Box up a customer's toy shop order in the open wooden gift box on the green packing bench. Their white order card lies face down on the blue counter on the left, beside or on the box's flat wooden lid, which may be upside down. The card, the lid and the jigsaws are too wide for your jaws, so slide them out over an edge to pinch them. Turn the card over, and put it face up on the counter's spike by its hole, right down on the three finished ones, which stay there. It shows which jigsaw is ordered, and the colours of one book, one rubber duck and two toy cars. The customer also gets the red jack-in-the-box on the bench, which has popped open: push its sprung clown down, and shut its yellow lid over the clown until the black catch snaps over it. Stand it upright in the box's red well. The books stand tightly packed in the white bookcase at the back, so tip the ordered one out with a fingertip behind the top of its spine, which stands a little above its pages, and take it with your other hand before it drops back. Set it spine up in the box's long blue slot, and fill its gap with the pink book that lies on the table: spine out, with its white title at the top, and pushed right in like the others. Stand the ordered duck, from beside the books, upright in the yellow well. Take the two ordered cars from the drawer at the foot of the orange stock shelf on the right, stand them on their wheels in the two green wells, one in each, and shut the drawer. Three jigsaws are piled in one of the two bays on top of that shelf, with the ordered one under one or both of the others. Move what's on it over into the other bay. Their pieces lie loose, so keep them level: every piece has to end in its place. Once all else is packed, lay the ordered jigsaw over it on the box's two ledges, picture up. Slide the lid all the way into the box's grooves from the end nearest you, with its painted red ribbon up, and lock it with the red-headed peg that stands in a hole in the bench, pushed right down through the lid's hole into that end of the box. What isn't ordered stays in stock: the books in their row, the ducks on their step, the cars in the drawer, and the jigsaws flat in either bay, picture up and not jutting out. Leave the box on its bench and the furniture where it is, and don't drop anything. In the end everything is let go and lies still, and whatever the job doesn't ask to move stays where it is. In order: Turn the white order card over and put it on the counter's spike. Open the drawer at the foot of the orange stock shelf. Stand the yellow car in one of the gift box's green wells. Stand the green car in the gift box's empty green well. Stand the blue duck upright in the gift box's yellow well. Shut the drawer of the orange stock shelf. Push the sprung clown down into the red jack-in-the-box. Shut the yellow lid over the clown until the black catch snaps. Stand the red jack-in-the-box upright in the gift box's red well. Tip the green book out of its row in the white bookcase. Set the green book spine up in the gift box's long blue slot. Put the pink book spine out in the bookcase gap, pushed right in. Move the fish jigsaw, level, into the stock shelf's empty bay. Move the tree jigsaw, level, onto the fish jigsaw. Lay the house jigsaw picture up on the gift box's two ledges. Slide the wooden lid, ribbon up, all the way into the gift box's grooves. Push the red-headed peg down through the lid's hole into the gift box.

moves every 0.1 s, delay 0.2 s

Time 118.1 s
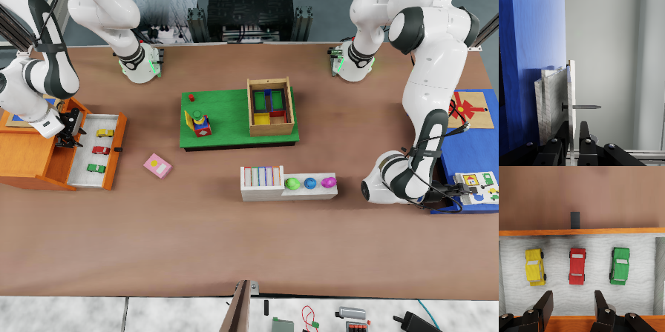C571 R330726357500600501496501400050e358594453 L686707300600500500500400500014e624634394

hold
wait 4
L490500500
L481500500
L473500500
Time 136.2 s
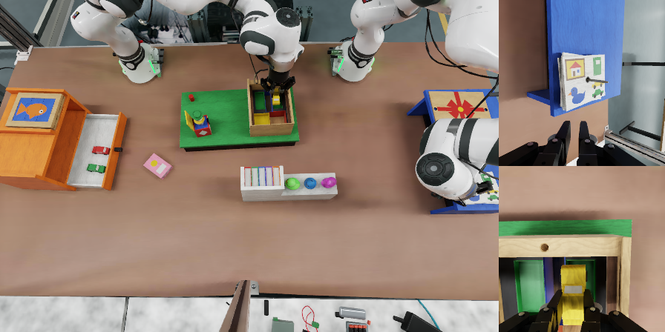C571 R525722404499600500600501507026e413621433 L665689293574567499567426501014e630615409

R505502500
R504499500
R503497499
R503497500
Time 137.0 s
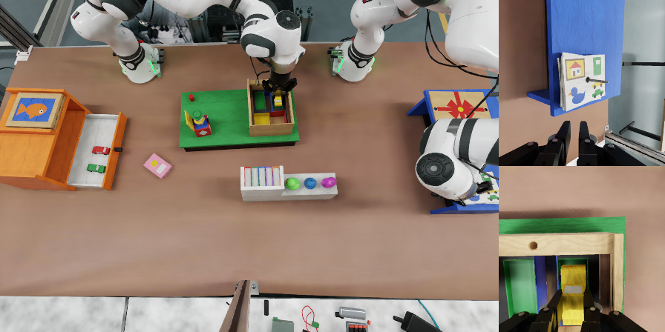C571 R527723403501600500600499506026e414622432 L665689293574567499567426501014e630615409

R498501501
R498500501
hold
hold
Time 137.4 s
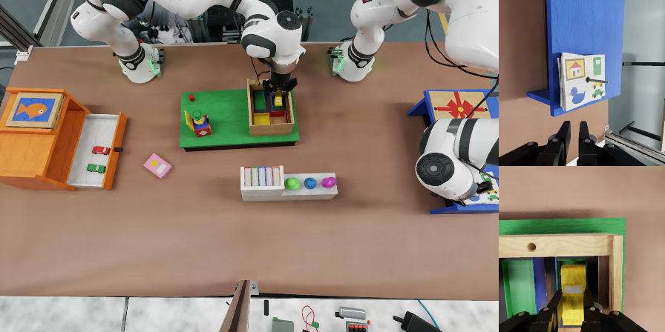C571 R527724404500600500600500506026e414622432 L665689293574567499567426501014e630615409

hold
R499502500
R499506500
R499509500
R500510500
R500508500
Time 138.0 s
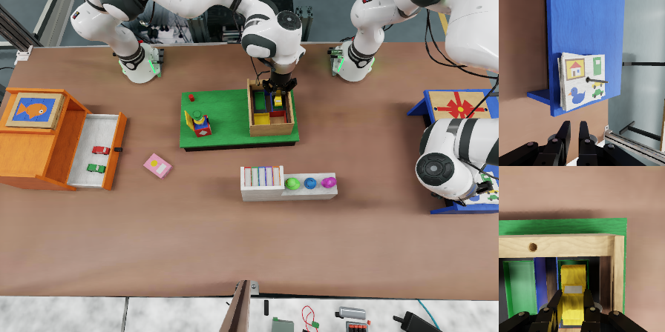C571 R527724404500600500600500506026e415622432 L665689293574567499567426501014e630615409

R501505500
R502503500
R502501499
R502501499
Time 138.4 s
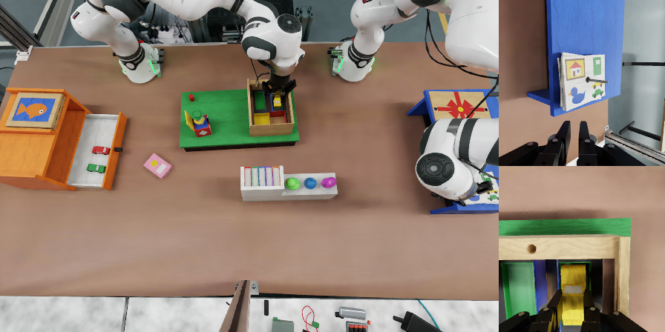C571 R527726404499600501600501507026e415623432 L665689293574567499567426501014e630615409

R502501499
hold
hold
hold
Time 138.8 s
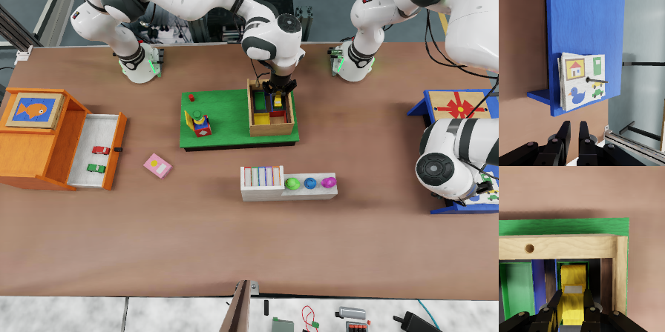C571 R527726404500600501600500506026e415623432 L665689293574567499567426501014e630615409

hold
hold
R499501500500500500514
R499501500500500500506
R499500500500500500506
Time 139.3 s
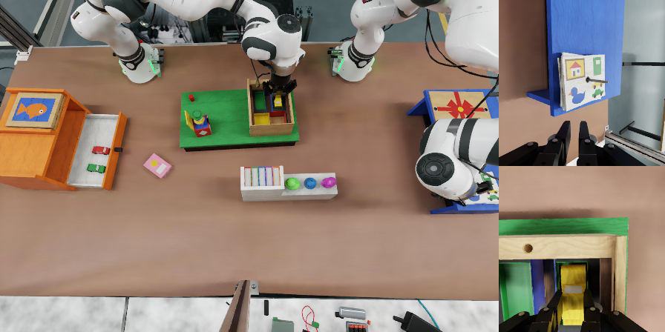C571 R527726404500600500600500506026e415623432 L665689293574567499567426501014e630615409

hold
hold
R498500500
R498500500
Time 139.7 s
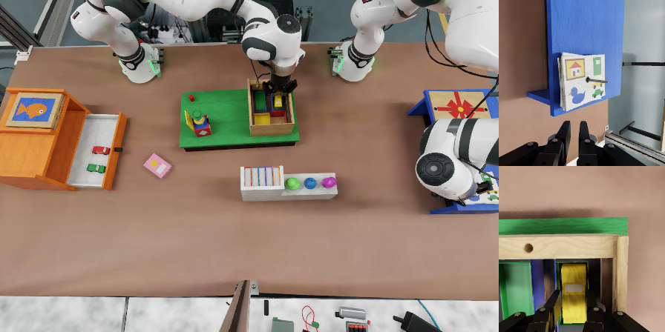C571 R528726404500600500600500506032e415623432 L665689293574567499567426501014e630615409

R498500500
R498499500
R498499500
R498499500
R498499500
R498499500
R498499500
R498499500
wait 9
R499469501
R498441501
R483422497500504500500
R471415495501507499500
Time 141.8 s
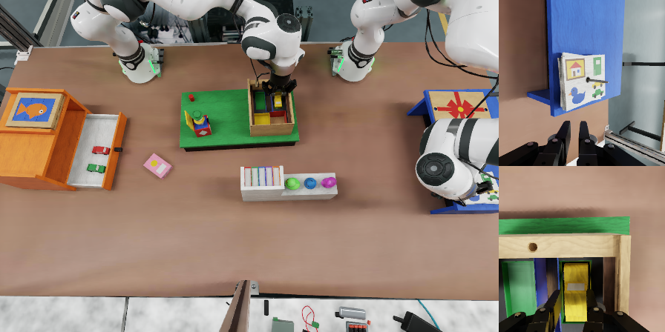C571 R526724403499600500600501506032e414622432 L665689293574567499567426501014e630615409

R446438489502514499500
R426465485503519499500
R410488483503522499500
R404499483502524499500
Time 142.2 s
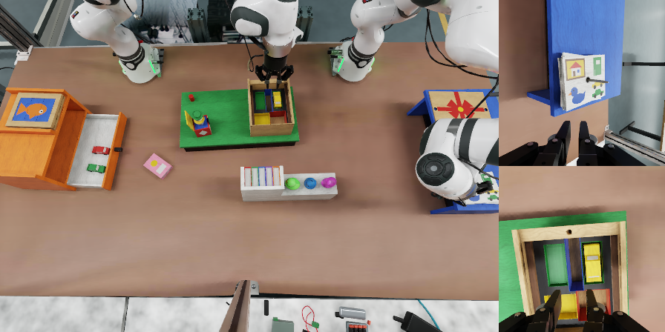C571 R517700399499600498600501498032e404612437 L665689293574567499567426501014e630615409

R405500483501525498500
R406497484500525497500
R409493483499525497500
R410490482498525496500
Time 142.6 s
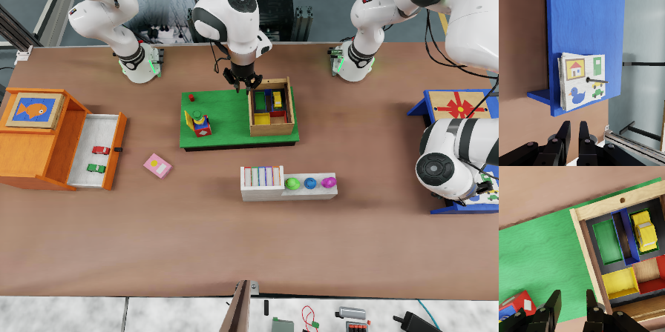C571 R488699392497600502597504475032e388600446 L665689293574567499567426501014e630615409

R413489482498525496500
R415489482498525496500
R416491481498525496500
R418492480498525495500
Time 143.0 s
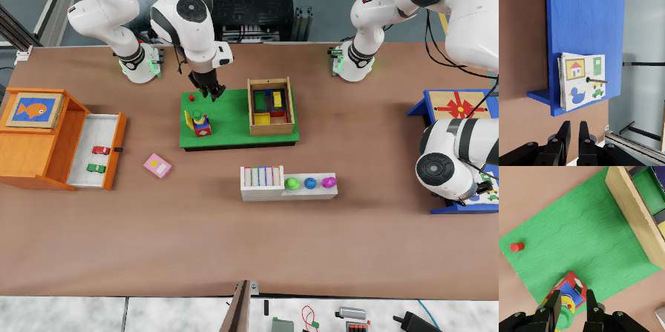C571 R458697384496600502587505452032e375595460 L665689293574567499567426501014e630615409

R420496478498525495500
R421499475498525495500
R424505473498525495500
R425509470498524496500
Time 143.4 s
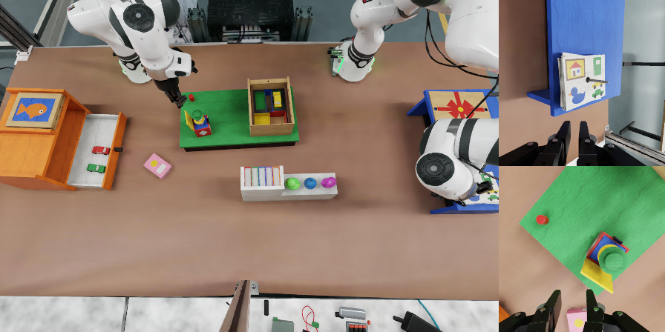C571 R429696378496600502572504431032e366593471 L665689293574567499567426501014e630615409

R427515467498524496500
R427520463497524497500
R427525460497523499500
R427529457497522500500
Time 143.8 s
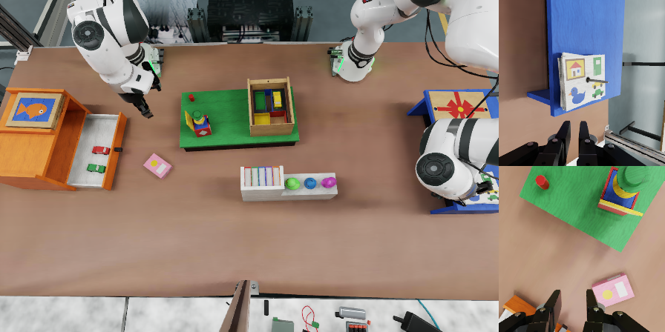C571 R402700370499600503553503415032e363594475 L665689293574567499567426501014e630615409

R427533454498522501500
R427536451499522501500
R425538449499522502500
R424539446499522502500
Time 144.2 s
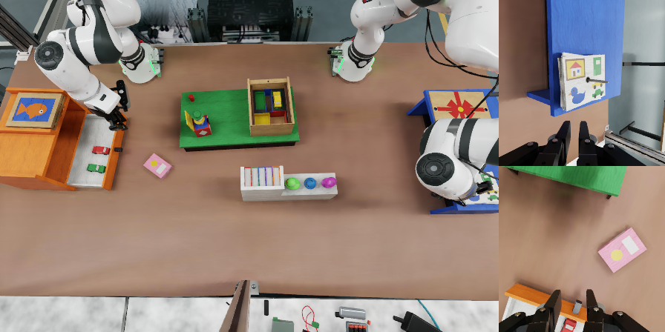C571 R378708362502600502530501405032e362593470 L665689293574567499567426501014e630615409

R423537444500522502500
R422537441500521502500
R420537440500521503500
R420539439500522502500
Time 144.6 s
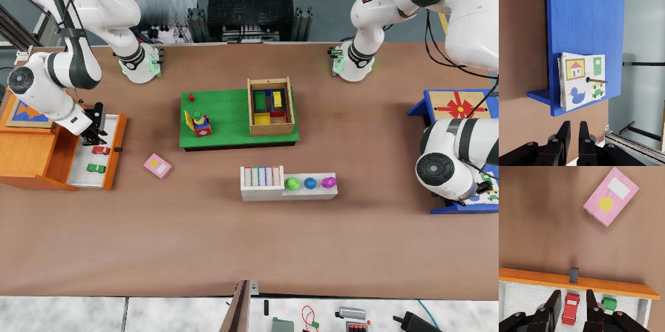C571 R351721351502600501504501400032e360594454 L665689293574567499567426501014e630615409

R446529451500515502500
R471519461499509501500
R493509470499504500500
R504502476498502499500
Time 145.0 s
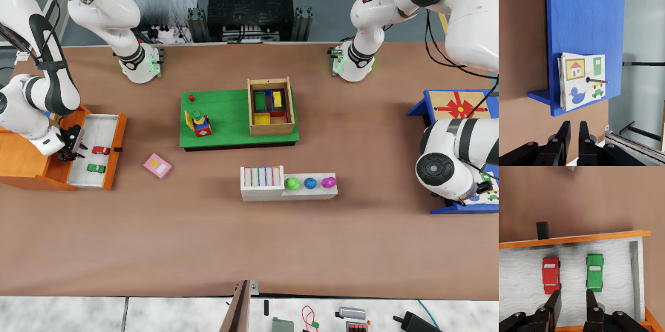C571 R331729343500600502488502401032e358597440 L665689293574567499567426501014e630615409

R506498479
R506499481
R505500484
R503503489
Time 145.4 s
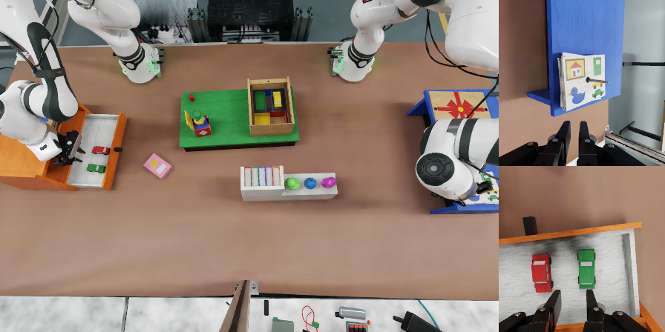C571 R330730340500600502486502401032e357599436 L665689293574567499567426501014e630615409

R501505494
R500504497
R499502499
hold
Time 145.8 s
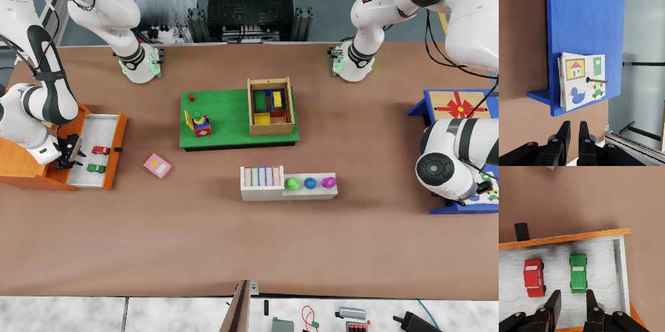C571 R331730337501600501486501401032e357600434 L665689293574567499567426501014e630615409

R500498501
R500498502
R500498502
R500498502
R500498502
R500498502
R500498502
R500498502
R500498502
R500498502
R500498502
R500499502
R500500503
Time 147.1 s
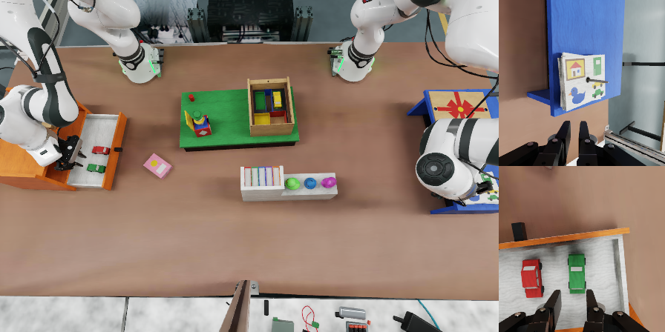C571 R331730336501600501486501401032e357600433 L665689293574567499567426501014e630615409

R500501503
R501516503500500500518
R502530502500500500518
R502539500500500500516
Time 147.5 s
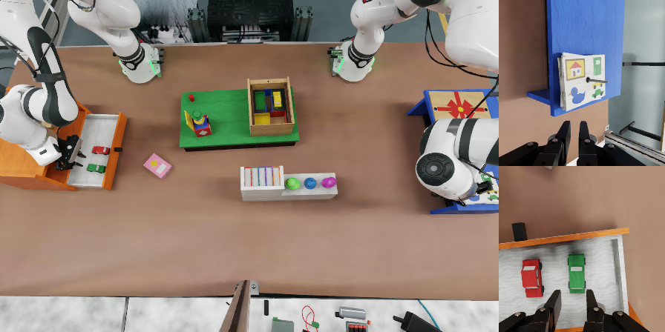C571 R331730336501600501485501401033e357600433 L665689293574567499567426501014e630615409

R502536498
R501536495
R500533493
R500530493
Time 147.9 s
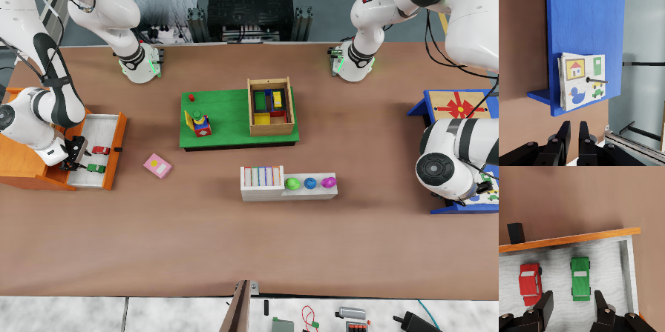C571 R331738338501600500484500401050e357601431 L665689293574567499567426501014e630615409

R500527493
R499524494
R499521494
R499520494
